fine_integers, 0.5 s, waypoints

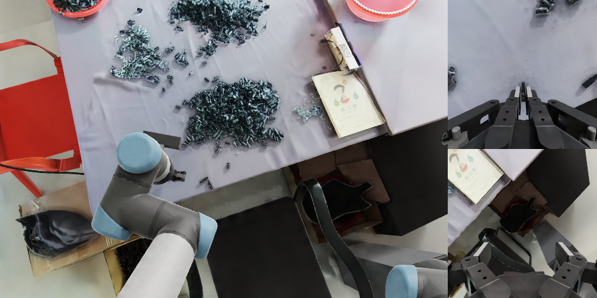R 320 -391 302, -3 -1 -100, -66 -75 2, 85. L 474 222 36, -1 1 -100, -44 -90 -1, 6. Camera 316 99 834, 23 -6 -97, -26 -96 0
32017,-39094,30154,29193,-11092,-333,8492,47447,22157,3558,-30531,7013,135,606

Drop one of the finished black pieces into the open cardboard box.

32008,-39091,30140,29193,-11092,-339,8491,47727,21986,4258,-30569,7006,-1,0
